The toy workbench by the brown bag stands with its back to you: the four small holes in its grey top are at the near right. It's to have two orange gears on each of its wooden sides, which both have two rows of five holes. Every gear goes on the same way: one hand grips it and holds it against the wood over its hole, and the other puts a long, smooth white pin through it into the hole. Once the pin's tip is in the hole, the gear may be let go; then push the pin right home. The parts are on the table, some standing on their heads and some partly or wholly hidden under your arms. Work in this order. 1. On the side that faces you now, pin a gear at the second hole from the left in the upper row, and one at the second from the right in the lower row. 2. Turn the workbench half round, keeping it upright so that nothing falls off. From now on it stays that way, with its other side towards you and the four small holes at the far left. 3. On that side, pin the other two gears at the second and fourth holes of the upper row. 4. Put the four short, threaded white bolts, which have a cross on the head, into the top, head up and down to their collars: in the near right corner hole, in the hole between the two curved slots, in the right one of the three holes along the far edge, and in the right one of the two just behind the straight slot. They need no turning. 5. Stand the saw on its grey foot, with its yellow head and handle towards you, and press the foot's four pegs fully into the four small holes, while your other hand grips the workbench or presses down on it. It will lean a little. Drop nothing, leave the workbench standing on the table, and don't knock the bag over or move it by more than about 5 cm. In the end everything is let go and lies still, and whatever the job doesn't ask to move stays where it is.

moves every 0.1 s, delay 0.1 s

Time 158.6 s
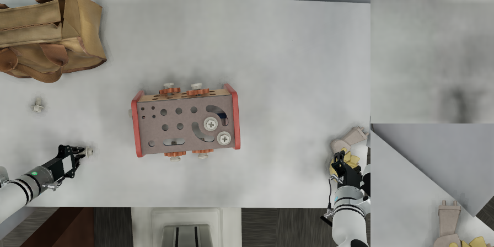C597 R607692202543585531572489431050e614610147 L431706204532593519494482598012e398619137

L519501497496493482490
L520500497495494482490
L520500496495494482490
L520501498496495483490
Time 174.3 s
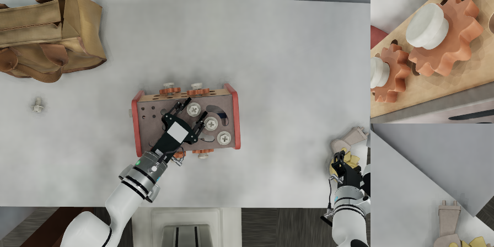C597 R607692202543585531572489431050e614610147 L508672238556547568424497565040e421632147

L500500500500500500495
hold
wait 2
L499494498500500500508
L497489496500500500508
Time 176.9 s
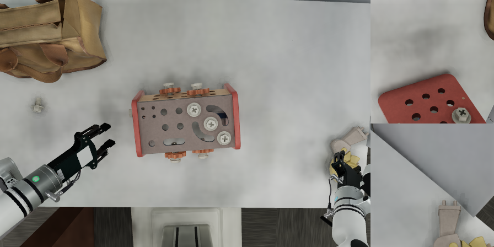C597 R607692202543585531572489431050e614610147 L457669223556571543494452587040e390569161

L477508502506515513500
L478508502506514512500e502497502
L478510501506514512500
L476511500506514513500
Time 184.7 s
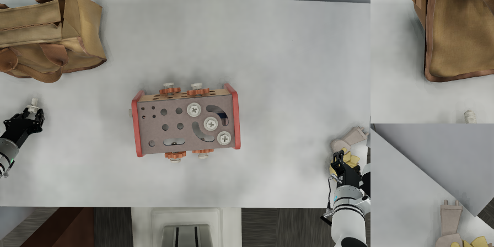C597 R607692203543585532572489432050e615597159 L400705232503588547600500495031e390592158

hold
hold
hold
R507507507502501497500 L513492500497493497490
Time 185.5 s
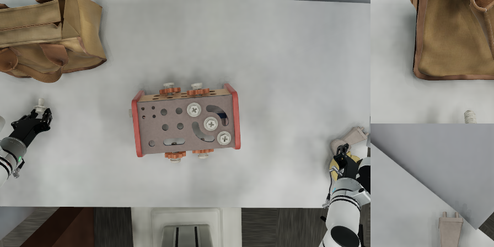C597 R612696207550579535570487429050e611602161 L407700231502590543599493510031e390589159

R505514509503500496500 L524485502498492495490
R503513508502500497500 L520486500497492496490
R507514510503501495500 L524484498494487495490
R503511507502500497500 L524485502497492495490e504502506
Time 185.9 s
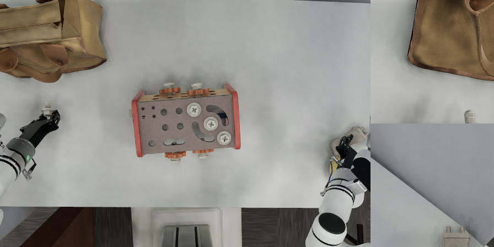C597 R617701212557573538567485427050e608608162 L416694231503593537595486529031e391587162

R498511505501499499500 L523486500497492495490e504503504
R503512506502500498500 L527488493494487494490
R500510504 L526489498496492495490
R498509501 L526487500496493495490
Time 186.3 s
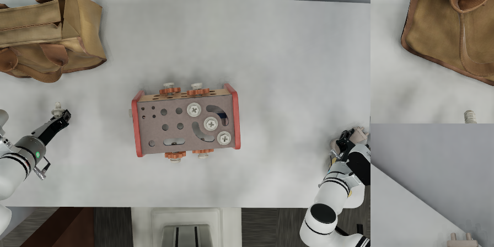C597 R619705215559570540567485427050e604612163 L426688231504594533588480544031e393586165

R500510500 L528484497494487493490
R500508499 L525486501497492495490
R498507499500500500493 L524488498497492495490
R499506500500500500493 L529485497495487493490
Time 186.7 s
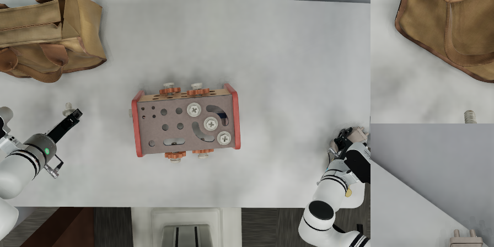C597 R619708215560570540567485427049e603614162 L435682231507596528578477558031e396585169

R498505499 L526487499496492495490
R498503499499500500483 L524487498496492495490e509504509
R498502499499500500483 L528484497495487494490e511504510
R498501499500500501490 L524489498496492495490
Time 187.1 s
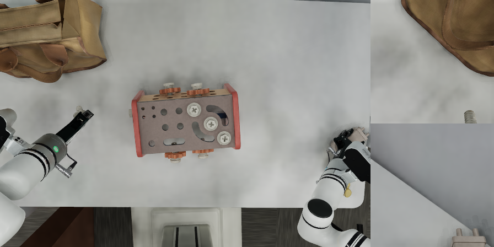C597 R619709215560570540566485427037e602614162 L445676230511596524564475573031e399584173

R497499499500500501482 L524488498496492495490
R498496499500500500482 L528484498495487494490
R499496500500500500482 L525487499497492495490
R496490500 L523488498496492495490
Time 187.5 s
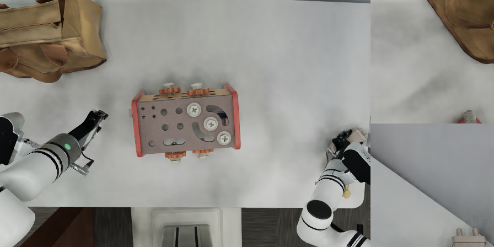C597 R618709215559570539567485427037e602614163 L455670230515597521549475583031e404583177

R491484500 L528485497494487493490
R493487501 L525487499497492495490
R490485500 L524490498496491495490
R484481497 L531488498494486493490
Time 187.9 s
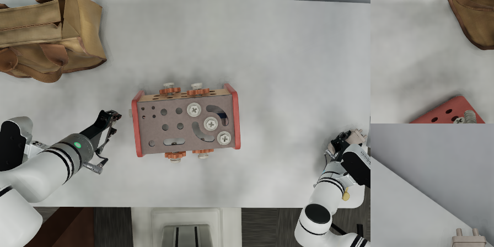C597 R615704214559570539567485427037e603613164 L464664230520596517533477591031e408582180

R488487500 L524491498497493495490
R498495500 L523496497497493495490e510508505
L530496497495486493490e514511507
L537499496494485492490
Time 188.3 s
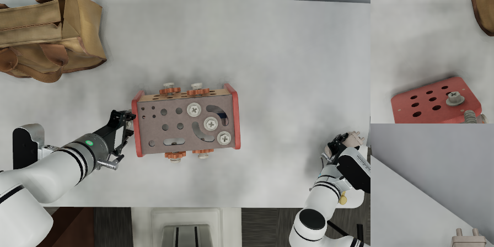C597 R611700214559570540567485427037e602612165 L474661229526595516514480597031e412583183

L537501497494485492490
L537502498494485492490
L535502498494487492490
L523502498497493495490
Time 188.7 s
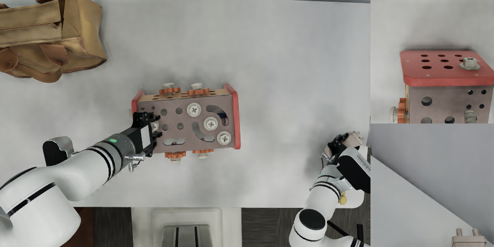C597 R611700214559570540567485427037e602612165 L488661229533593514488489599031e418587185

Re499497504 L519502499498494496490
Re499497504 L519501499497492496490
L520501498497493496490
L516501499498495497490
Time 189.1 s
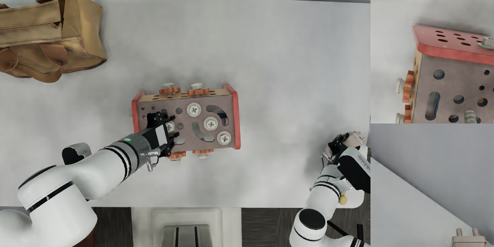C597 R611700214559570540566485427036e602611166 L496661229538592514475495597031e421589186

L511501499499497498490
L508503499499498499490e505510499
L507505499499498499490e505511499
L505508497499498499490
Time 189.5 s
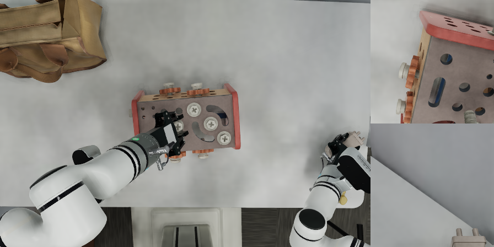C597 R611700214559570540567485427036e602611166 L500661229540591515470498595031e424591186

L505506498499498499490
L505506498
L505506498499499499490
L504505498
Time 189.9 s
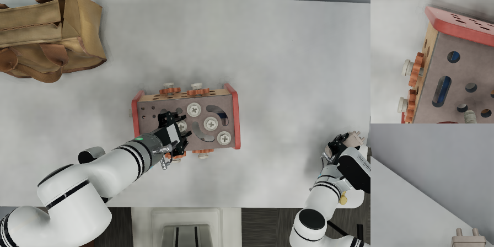C597 R611700214559570540567485427036e602611166 L501664229541590515467499595031e424593186

L502503499
L501502499
L502501499
L502501499
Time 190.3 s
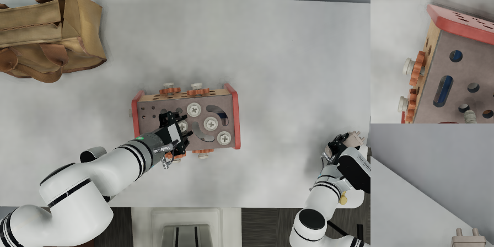C597 R611700214559570540567485427036e602611166 L502664229541590515467500594031e425594186

L501501499
L501501499
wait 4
L500502499501500498490
L501504498502500496490
L498505498
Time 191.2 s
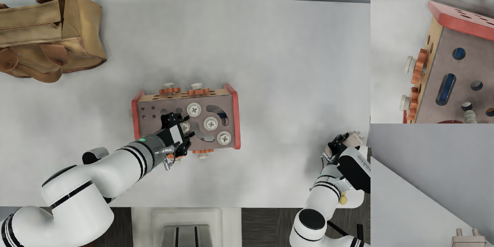C597 R611700214559570540567485427036e602611166 L503665228543589515467499595031e424595186

L498504499
L499502500
L499503500
L499503500
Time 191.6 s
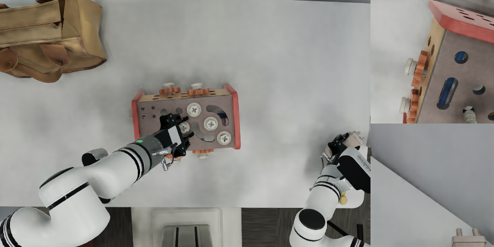C597 R611700214559570540567485427036e602611166 L502666228544588516467499594031e422597184

L500502500e502508498
L500502501e503508498
L500503499
L500502500
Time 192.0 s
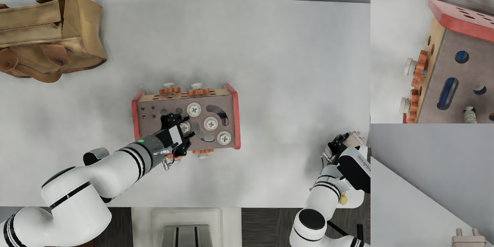C597 R611700214559570540567485427036e602611166 L503667228544588516467499595031e423599184

L499501501501499497490
L498500500502500494490
L497501500502500493490
L496501500502499492490
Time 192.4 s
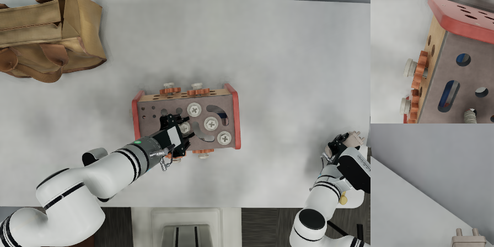C597 R611700214559570540567485427036e602611166 L503668227548586517468499595031e420602181

L496501500502499492490
L496501500502499492490
L496502500502499492490e489518481
L496503500502499492490e491519480
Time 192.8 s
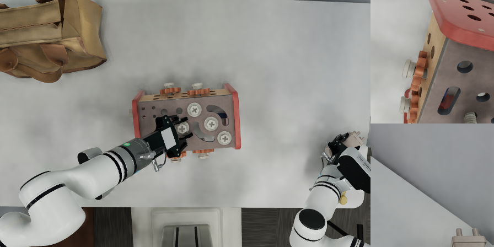C597 R611700214559570540567485427036e602611166 L502668227558579521468499595031e415607175

L498506498501499495490
L499506499500499497490
L500505500
L499506500
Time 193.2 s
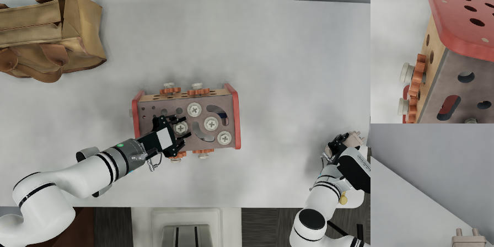C597 R611700214559570540567485427036e602611166 L501670227562575523468499595031e413612170

L499506499
L499507499
L499505500
L499502500
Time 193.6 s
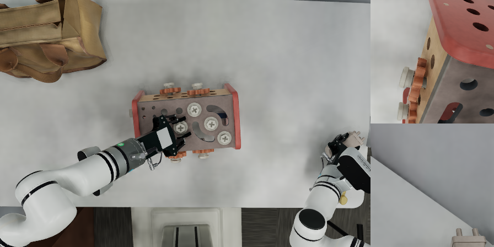C597 R611700214559570540567485427036e602611166 L501672227563575522467499595031e413613169

hold
hold
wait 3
R489494502499501504490 L499501500500499500514
R479488504498503507490
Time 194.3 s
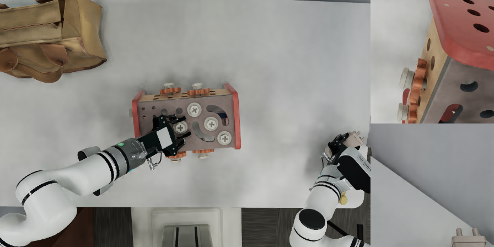C597 R610700213558571539567485427036e602610166 L501672227563575523467499594032e413613169

R476484507498503508490 L499495499500500500507
R477485505497503508490 L498489499
R477485505498503508490 L494483500502502501500
R476484505498503508490 L492480499504503502500
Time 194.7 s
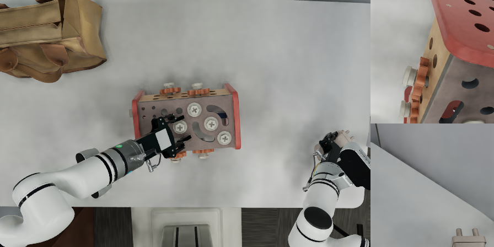C597 R600694215551579534565491424036e602606170 L500670226563575522467499595042e412612169

R476484504497503508490 L492486499509507504500
R477484505497503508490 L492493500512510506500
R476485504498503509490 L492497500513510506500
R476485504498504509490 L493497499514511506500
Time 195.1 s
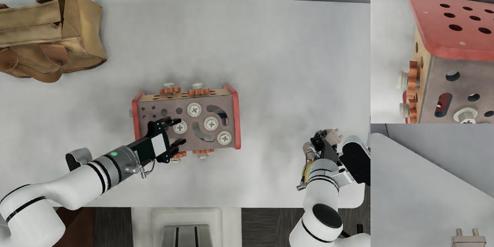C597 R589688217541586529562496422036e601602173 L498665225561575525480484597041e408609169

R476485504497503508490 L492498499514511507500
R476485505497503508490 L492497500514510507500
R476485505498503508490 L492496499514510507500e494501493
R476485505498503508490 L492497499513511507500e494502492
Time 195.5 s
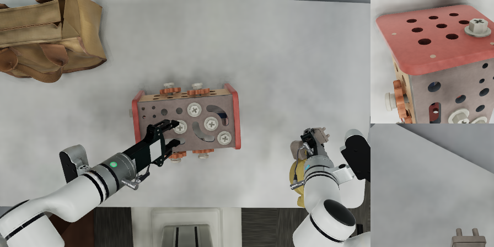C597 R579682219531592523558501419036e599598176 L496663225558575530499463593041e405608167

R475485504497503508490 L493497499513511506500
R475484505497503509490 L493496499514511506500
R475485505497503509490 L492497499514511507500
R476485504498504508490 L492497499513510507500
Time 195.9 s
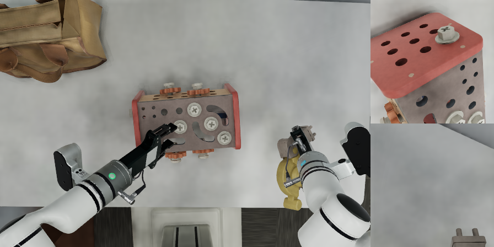C597 R568675221520596518554505416036e597595179 L493662224557574535519446582041e403608164

R474485504498503508490 L493496499513510506500
R473485504497503509490 L493497499514511506500
R473486503497503509490 L492497499514511507500
R474486503497503509490 L492497499513511507500
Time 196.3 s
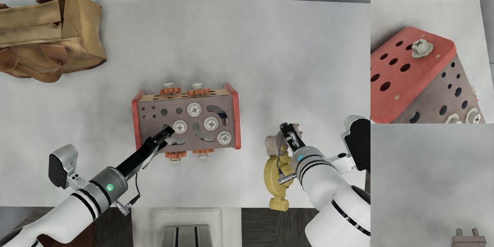C597 R558669223509599514549508413036e594593182 L491661223557572540538434565041e399606161

R473486503497503509490 L493496499514511506500e492501488
R473485504497502509490 L492496499514510506500e492502486
R472485503497502509490 L493497498513510506500
R473485503497503509490 L494498498513511506500
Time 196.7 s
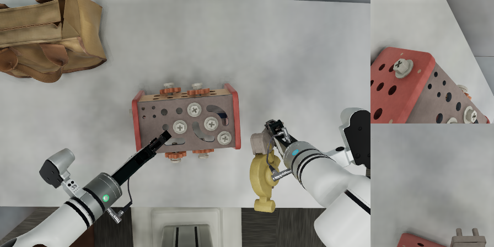C597 R547663225497599510544511411036e591590184 L489659222557569545554427542041e396606157

R473486503497503509490 L493499498513511506500
R473486503497503509490 L492500498513511506500
R472487503497502509490 L492501498514511506493e493499486
R472488503497502509490 L493502499514510506493e494500486
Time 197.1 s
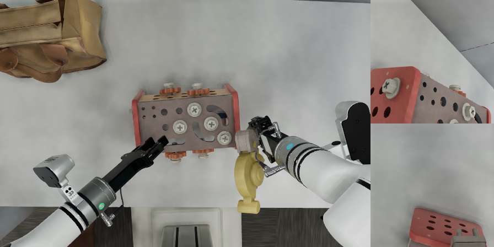C597 R537657226484599507538512408036e587589187 L486659221559565548567427516040e392603153

R471490504498503509490 L494504497513510506492
R471491504498503509490 L494503498513511507495
R471493503497503510490 L492503499513510507494
R471495503497503510490 L492503499514511506500
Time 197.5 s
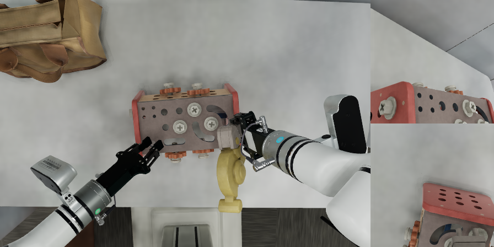C597 R526652228472596505531514406036e583589188 L485661220561561551574433490031e390601149

R471498503497502509490 L492504499513511506494
R471500503497502509490 L492502500513510506495
R470502503497503510490 L493501499514511506493e496491497
R470504503497503510490 L493502498514511507495
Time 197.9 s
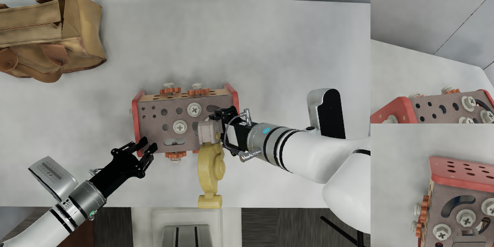C597 R515652230460592502525514404036e580591189 L482662219565556552576446464023e387597147

R471506502497503510490 L493504498512510506494
R471508502497503510490 L494503498513511506500
R471510503496503510490 L493501500514512506494
R471510502496503510490 L494501499514512506500
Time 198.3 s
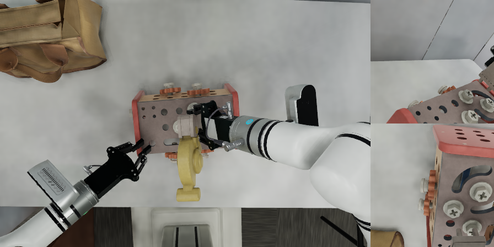C597 R504654232448585501519513403036e576596189 L480664218568552551572462442016e386593148

R470509502497503510490 L494501500514512507494
R470509502497503510490 L496502498514512507500
R472510502496503509490 L495501498514511506500
R473509502496503509490 L495502497513511506500
